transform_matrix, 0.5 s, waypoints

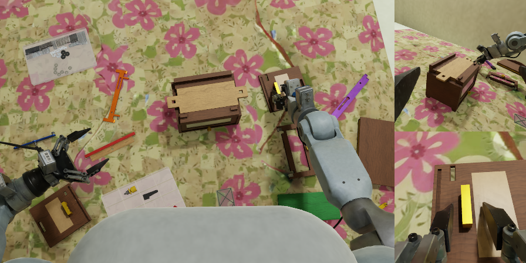R 546 -275 27, 66 16 -74, 23 -97 0, 35. L 311 248 292, 55 -84 -4, -82 -54 20, 100. Camera 97 6 1200, 26 0 -97, -2 -100 0
right matrix: 0.717 0.233 0.656 0.546 0.169 -0.972 0.160 -0.275 0.676 -0.004 -0.737 0.027; gripper: 0.035
left matrix: 0.183 -0.818 0.545 0.311 0.077 -0.541 -0.838 0.248 0.980 0.195 -0.036 0.292; gripper: 0.100

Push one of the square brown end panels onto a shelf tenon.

right matrix: 0.716 0.236 0.656 0.546 0.170 -0.972 0.164 -0.273 0.677 -0.005 -0.736 0.027; gripper: 0.000
left matrix: 0.182 -0.819 0.545 0.311 0.076 -0.541 -0.838 0.248 0.980 0.194 -0.036 0.292; gripper: 0.101
